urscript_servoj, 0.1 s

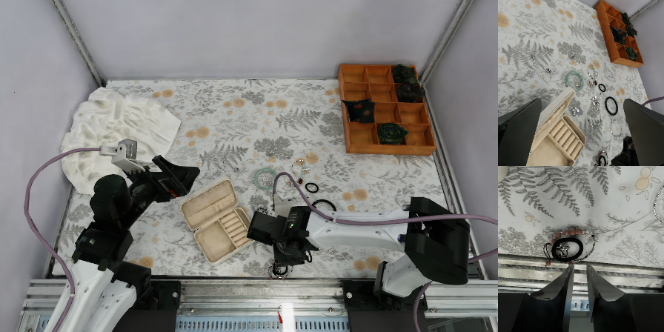R joints 71 89 52 -48 12 64, 82 -65 53, 23 2 -97, 12 -99 0, 15. L joints -16 29 28 -12 13 -39, 235 188 244, 87 -44 -20, -23 -73 64, 92. Camera -180 10 971, 51 2 -86, 1 -100 -2
servoj([1.2462, 1.5507, 0.9059, -0.8446, 0.2022, 1.1161]) # right
rq_move(213) # right
servoj([-0.2761, 0.4997, 0.4913, -0.2076, 0.2249, -0.6757]) # left
rq_move(0) # left

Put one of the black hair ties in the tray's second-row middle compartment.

servoj([1.2465, 1.6066, 0.8485, -0.7578, 0.2107, 1.1521]) # right
rq_move(214) # right
